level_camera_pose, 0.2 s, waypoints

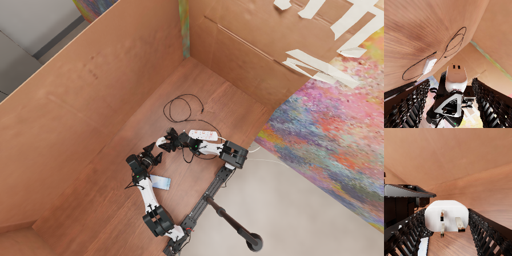R -173 1145 245, -95 30 10, 25 52 82, 69. L -203 1148 204, 46 43 78, -45 -64 62, 75. Camera 1314, 1 96 28, 100 -1 0
R457786311405530510525552582069 L449787301546543578455436562075

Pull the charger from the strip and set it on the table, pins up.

R458788309409540509529548583058 L446780290540552576467431565080
